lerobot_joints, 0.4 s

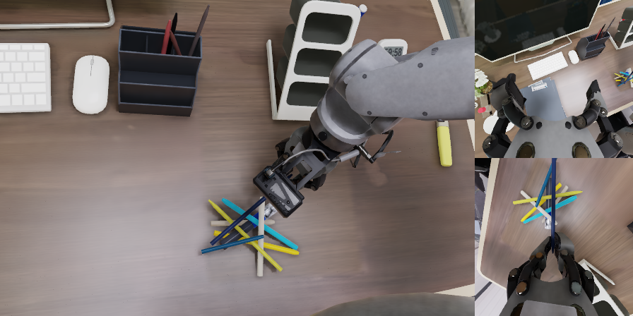R joints 24 -74 -54 -96 -32 -39 7, 310 -65 105, -27 25 -93, 82 56 -9, 6. L joints 101 -53 -145 -121 12 -32 -80, 357 450 368, 77 -29 -57, -37 -93 -3, 121. Camera 155 185 802, 27 -24 -93, -12 -97 22
{"right_j1.pos": 24.4, "right_j2.pos": -73.9, "right_j3.pos": -54.3, "right_j4.pos": -95.7, "right_j5.pos": -31.6, "right_j6.pos": -38.9, "right_j7.pos": 7.2, "right_grip.pos": 5, "left_j1.pos": 100.8, "left_j2.pos": -52.7, "left_j3.pos": -145.0, "left_j4.pos": -120.9, "left_j5.pos": 11.9, "left_j6.pos": -31.8, "left_j7.pos": -80.1, "left_grip.pos": 100}

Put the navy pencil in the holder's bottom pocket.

{"right_j1.pos": 28.2, "right_j2.pos": -70.6, "right_j3.pos": -56.7, "right_j4.pos": -100.6, "right_j5.pos": -12.2, "right_j6.pos": -31.5, "right_j7.pos": 16.5, "right_grip.pos": 0, "left_j1.pos": 100.8, "left_j2.pos": -52.7, "left_j3.pos": -145.0, "left_j4.pos": -120.9, "left_j5.pos": 11.9, "left_j6.pos": -31.8, "left_j7.pos": -80.1, "left_grip.pos": 100}
